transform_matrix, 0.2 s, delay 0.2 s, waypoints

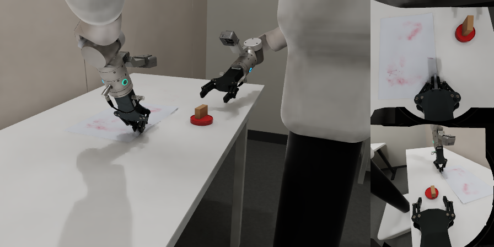R 289 -293 61, 27 89 -37, 96 -29 0, 72. L 429 -86 17, -3 -49 -87, -100 6 -1, 8. Camera 30 664 343, 32 -88 -35, -94 -34 0
right matrix: 0.111 0.956 0.270 0.289 0.358 -0.292 0.887 -0.293 0.927 -0.002 -0.374 0.061; gripper: 0.072
left matrix: -0.059 -0.998 -0.025 0.429 -0.868 0.064 -0.492 -0.086 0.492 -0.007 -0.870 0.017; gripper: 0.008

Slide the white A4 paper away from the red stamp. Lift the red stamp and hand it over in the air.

right matrix: 0.118 0.956 0.269 0.289 0.357 -0.294 0.887 -0.294 0.926 -0.008 -0.376 0.061
left matrix: -0.059 -0.998 -0.026 0.425 -0.868 0.064 -0.492 -0.096 0.493 -0.006 -0.870 0.016; gripper: 0.000
